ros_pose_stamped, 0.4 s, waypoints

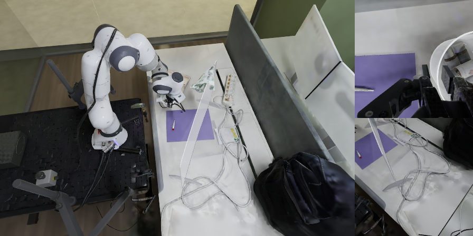R 369 199 72, -15 20 -97, 18 97 17, 24. Camera 290 -609 1185, 9 52 -85, 98 -17 0
pose: {position: {x: 0.3689, y: 0.1991, z: 0.0724}, orientation: {x: -0.082, y: -0.988, z: -0.095, w: 0.086}}
gripper: {position: 0.0244}

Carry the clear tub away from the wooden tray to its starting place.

pose: {position: {x: 0.3706, y: 0.1997, z: 0.0711}, orientation: {x: -0.081, y: -0.989, z: -0.098, w: 0.080}}
gripper: {position: 0.0216}
